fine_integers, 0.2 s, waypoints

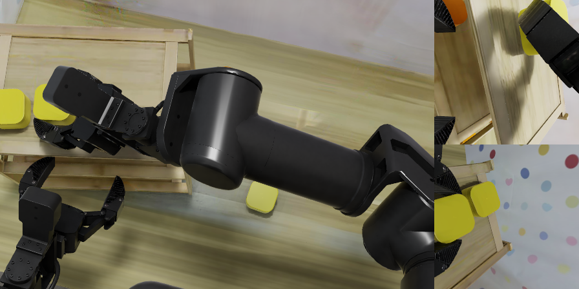R 346 279 318, 22 76 -61, 96 -27 0, 61. L 274 234 211, 81 -11 -57, -15 -99 -2, 105. Camera 158 -1 1207, 18 3 -98, 15 -99 0
34637,27897,31797,-19318,-14627,-9528,6093,27392,23388,21061,27336,-2218,14289,10520

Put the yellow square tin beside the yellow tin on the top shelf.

34158,28591,30984,-18976,-14737,-9480,4185,27392,23388,21060,27336,-2218,14289,10520
